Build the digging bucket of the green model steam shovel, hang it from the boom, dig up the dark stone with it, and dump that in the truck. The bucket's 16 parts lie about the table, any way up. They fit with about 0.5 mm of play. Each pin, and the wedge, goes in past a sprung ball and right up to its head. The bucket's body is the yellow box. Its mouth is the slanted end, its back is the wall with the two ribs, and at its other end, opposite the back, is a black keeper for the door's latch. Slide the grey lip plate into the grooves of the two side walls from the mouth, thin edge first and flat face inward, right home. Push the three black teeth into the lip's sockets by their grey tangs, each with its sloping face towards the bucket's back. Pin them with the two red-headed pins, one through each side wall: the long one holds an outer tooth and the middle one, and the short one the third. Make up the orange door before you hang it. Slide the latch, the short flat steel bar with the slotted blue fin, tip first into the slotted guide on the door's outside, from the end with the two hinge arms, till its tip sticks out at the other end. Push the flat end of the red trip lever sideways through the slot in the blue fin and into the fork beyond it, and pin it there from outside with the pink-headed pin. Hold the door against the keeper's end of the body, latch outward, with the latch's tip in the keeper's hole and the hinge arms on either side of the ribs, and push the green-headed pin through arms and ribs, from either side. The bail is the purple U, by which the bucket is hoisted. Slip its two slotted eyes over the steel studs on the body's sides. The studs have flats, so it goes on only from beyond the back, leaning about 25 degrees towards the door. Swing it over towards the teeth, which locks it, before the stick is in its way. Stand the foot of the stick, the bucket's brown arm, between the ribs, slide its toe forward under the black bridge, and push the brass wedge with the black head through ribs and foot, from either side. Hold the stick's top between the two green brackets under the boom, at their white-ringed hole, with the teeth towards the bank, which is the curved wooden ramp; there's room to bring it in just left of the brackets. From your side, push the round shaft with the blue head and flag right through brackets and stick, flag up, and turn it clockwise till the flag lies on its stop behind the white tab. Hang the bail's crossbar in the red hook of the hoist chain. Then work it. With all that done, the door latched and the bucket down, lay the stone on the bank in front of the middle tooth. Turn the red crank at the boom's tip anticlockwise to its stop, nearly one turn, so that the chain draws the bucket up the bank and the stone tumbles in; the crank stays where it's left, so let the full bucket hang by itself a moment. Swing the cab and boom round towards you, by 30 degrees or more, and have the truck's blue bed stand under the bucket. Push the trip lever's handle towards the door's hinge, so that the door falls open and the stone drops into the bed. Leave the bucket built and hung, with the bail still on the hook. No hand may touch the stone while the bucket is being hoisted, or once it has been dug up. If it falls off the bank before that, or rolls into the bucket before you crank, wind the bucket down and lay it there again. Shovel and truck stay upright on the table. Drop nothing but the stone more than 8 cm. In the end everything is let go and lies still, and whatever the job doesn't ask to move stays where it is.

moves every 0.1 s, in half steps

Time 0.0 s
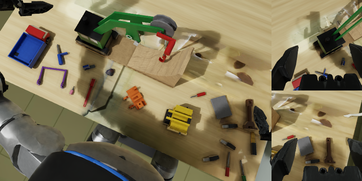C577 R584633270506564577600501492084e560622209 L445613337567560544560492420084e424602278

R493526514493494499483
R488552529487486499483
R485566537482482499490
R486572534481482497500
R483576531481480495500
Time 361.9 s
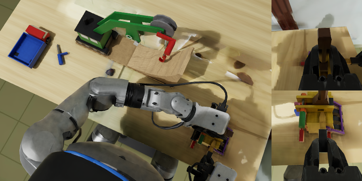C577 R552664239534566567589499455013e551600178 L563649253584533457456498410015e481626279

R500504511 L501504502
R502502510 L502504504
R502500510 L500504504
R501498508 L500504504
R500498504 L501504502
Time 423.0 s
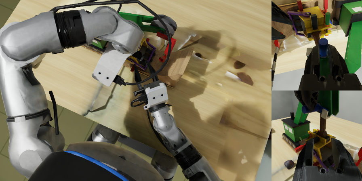C577 R502645305466500594594496534029e544637222 L495634312496594533412481543013e455582290

R509528496489504494500 L504500505
R525526472489504494500 L502488495502498499514
R540520446491502495500 L498476486502498499510
R544516440491502495500 L498472479500500500506
R544508440493502499500 L491478469496502500500
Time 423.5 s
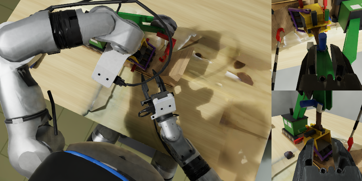C577 R508645297467502594594495533029e549635215 L495629311497594535411482542022e454580289

R551508440493502499500 L492478466497504497500e484470483
R553514445493502499500 L491480469e483468481
R558512452493502499500 L491504469498504490500
R565516453493502499500 L489528470498504479500
R568520456492504497500 L494530474503506475500
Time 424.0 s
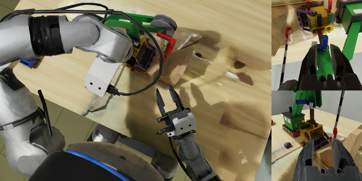C577 R519644286466502594594495534029e554628204 L494627305508593535410492543022e447577286

R569520458493504499500e508472451 L501534476506508474500
R575524456492504497500e504472453 L505538476507508471500
R574526458492504497500 L503536481506506474500
R552522474491504495500 L518550486510500472500
R530524488490504498500 L528566490512492467500
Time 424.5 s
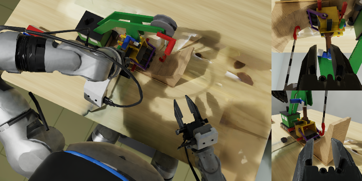C577 R529644279465500594594495534029e556624197 L495635302528587540410509543022e440583286

R517526493488504496500 L535578496513482464500
R514528492488504496500 L539574501515480463500
R514528492488504496500 L531548502513486473500
R514528492488504496500 L526542504510482472500
R512528493488506496500 L523544503507480471500
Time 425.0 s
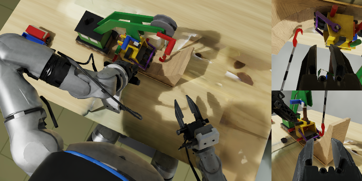C577 R530643279465499594594495535029e556624197 L501649302539576551409526531022e445596291

R514530492488506496500 L519540499503484477500
R512530493488504496500 L515526505501480476500
R512530493488504496500 L512528504497476473500
R512530493488504496500 L510526498496484480500e505550496
R512528493488504496500 L510516502495480478500e499546492
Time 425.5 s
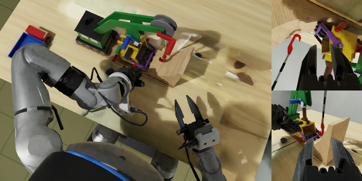C577 R530643279466499594594495534029e556624197 L504657303542570558410541516022e449608292

R512528493488504496500 L508514503492478475500
R512528493488504496500 L508516499486472471500
R512528493488504496500 L507512501485470469500
R512528493488504496500 L506510500481470469500
R511524495488504496500 L502512499479470470500
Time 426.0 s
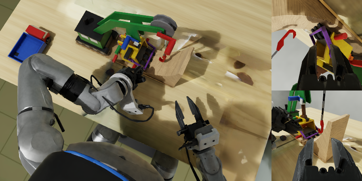C577 R531645279467502594594495533029e556623197 L504660305542568560419558491022e448617289

R507516497492502497500 L502512499479470470500
R504508498 L504510498481470471500
R502504499 L506510498481470471500
R502504499 L504510498481470471500
R502504499 L503506497487482479500
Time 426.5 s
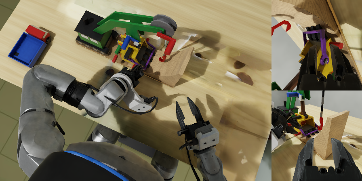C577 R531647278467504594594495533029e556623196 L504663306541568561438569464022e447624286

R502504499 L505500496494492490500
R502504499 L505498491
L502502490
L504502490
L504502490
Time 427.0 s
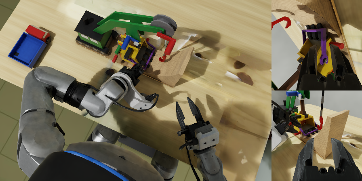C577 R531647278467505594594495533029e556623196 L504663306541568561441570461022e447625285

L504502490
L504500488
L504500488
L504500488
L504500488
L504500490
L506500489
L505500487
L504500488
L504500488
L505500487499506498500
L505500487499506498500
L505500487499506498500
L505502487
L504502488
L502502490
L502502490
L502502490
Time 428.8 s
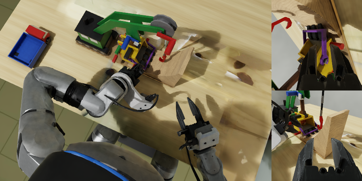C577 R531647278467505594594495533029e556623196 L504663306541568561441571462022e447625285

L502502490
L510508492497504497500
L514514492
L516518496
L511514495498502496500
L508514499
